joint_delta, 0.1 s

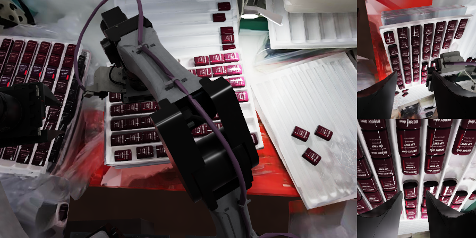R joints 32 120 97 -63 0 -67, 365 53 170, 8 4 -100, 98 15 8, 32. L joints 34 78 80 -78 6 -64, 236 231 314, 26 5 -96, 96 12 27, 49. Camera 42 -24 800, 37 5 -93, 3 -100 -4

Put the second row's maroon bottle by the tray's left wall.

R507501506499501517501 L500500500500500500501
